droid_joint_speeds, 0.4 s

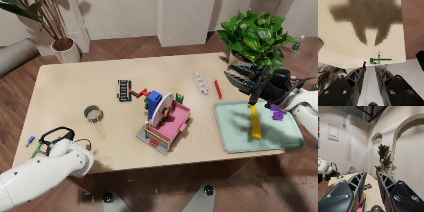R joints -17 -11 -2 -89 88 -28 48, 492 -221 342, 50 86 10, 86 -51 8, 23. L joints 43 -20 -9 -116 69 34 -84, 385 398 82, 41 60 -69, -87 48 -10, 23. Camera 83 16 816, 53 -2 -85, -5 -100 0

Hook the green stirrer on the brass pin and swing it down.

[0.00, 0.00, 0.00, 0.00, 0.00, 0.00, 0.00, 0.71, 0.01, -0.01, 0.01, 0.10, 0.00, 0.03, -0.10, 0.71]
